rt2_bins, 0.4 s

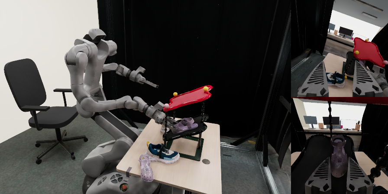R 608 -33 168, 92 -7 -38, -6 -100 3, 71. L 359 269 346, 94 2 -35, 14 -94 31, 119. Camera 780 -1136 786, -32 88 -34, 94 34 0

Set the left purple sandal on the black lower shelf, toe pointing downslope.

0 128 128 128 128 128 126 76 128 128 128 128 128 128 3
